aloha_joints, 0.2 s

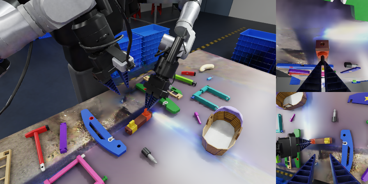R joints -68 -55 37 -125 -79 92 -13, 347 -74 227, 27 29 -92, 5 -96 -28, 36. L joints -82 64 -100 -109 100 25 -60, 335 55 56, 4 -50 -86, 99 13 -2, 8. Camera 720 -321 550, -61 51 -60, 64 77 0
[-1.437, 1.120, -1.738, -1.899, 1.737, 0.441, -1.042, 0.08, -1.186, -0.964, 0.647, -2.190, -1.383, 1.613, -0.218, 0.35]

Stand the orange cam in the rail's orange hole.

[-1.411, 1.113, -1.718, -1.887, 1.721, 0.450, -1.039, 0.00, -1.186, -0.964, 0.647, -2.190, -1.383, 1.613, -0.218, 0.36]
